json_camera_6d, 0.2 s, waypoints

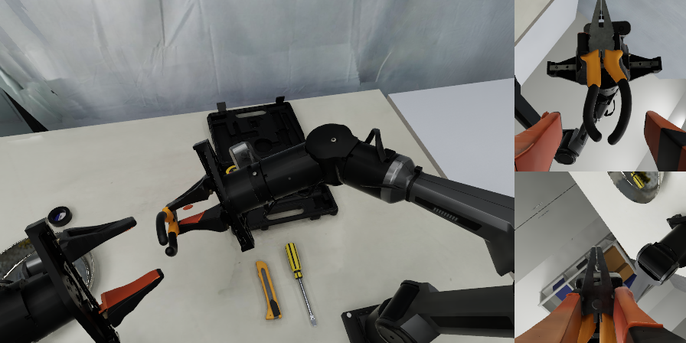R -108 60 458, -93 36 10, 38 89 26, 24. L -140 95 384, 81 -44 39, -34 -89 -29, 68. Camera 717, 2 -62 -78
{"right": {"position": [-0.108, 0.060, 0.458], "rotation": [-0.004, -0.280, 0.960, 0.376, 0.889, 0.261], "gripper": 0.024}, "left": {"position": [-0.140, 0.095, 0.384], "rotation": [-0.472, -0.102, 0.876, -0.342, -0.894, -0.289], "gripper": 0.068}}

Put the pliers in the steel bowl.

{"right": {"position": [-0.108, 0.060, 0.458], "rotation": [-0.004, -0.280, 0.960, 0.375, 0.889, 0.261], "gripper": 0.000}, "left": {"position": [-0.128, 0.086, 0.394], "rotation": [-0.485, -0.102, 0.868, -0.359, -0.883, -0.304], "gripper": 0.068}}
